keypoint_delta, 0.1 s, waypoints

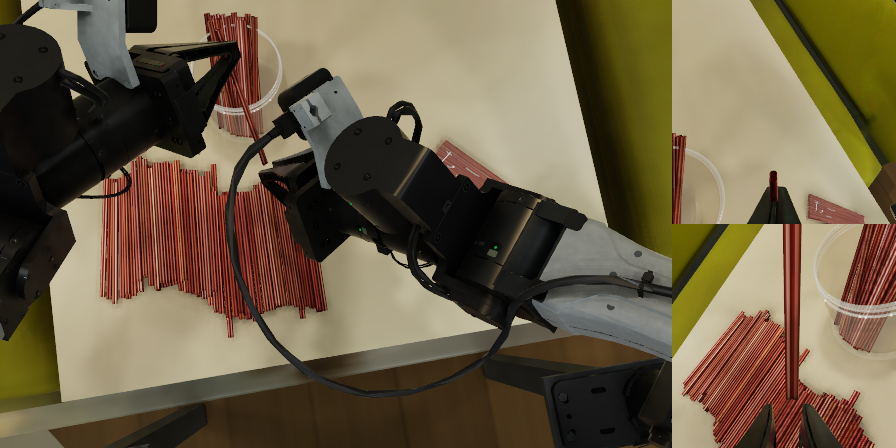R -53 597 137, -71 61 35, 65 40 64, 14. L -92 523 219, 63 42 65, 74 -56 -36, 1. Camera 729, 0 99 16, 100 0 0

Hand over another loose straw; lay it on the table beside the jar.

R493511459547551495550544480 L462510549514468499522453506
